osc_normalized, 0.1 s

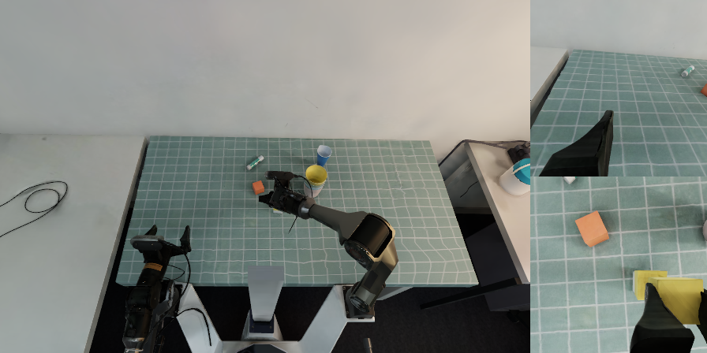R 305 -62 99, 41 -4 -91, -5 -100 3, 28. L 174 281 152, 94 -9 -32, -6 -99 11, 100. Camera -143 -9 1022, 51 0 -86, 1 -100 0

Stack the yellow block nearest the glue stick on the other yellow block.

[-0.001, 0.001, -0.021, 0.000, 0.000, 0.000, 0.66, 0.000, 0.000, 0.000, 0.000, 0.000, 0.000, -1.00]
